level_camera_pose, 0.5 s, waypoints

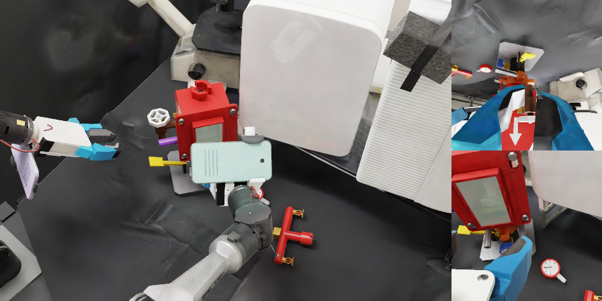R -11 925 702, -15 49 86, 99 8 12, 84. L -246 925 763, 62 69 37, -51 -1 86, 18. Camera 1119, 0 78 63, 100 0 0
R497731425485549586599508512084 L438731441562569537449499586018

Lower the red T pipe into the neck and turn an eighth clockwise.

R507738413502557582588538471066 L439731441562569537449499586018
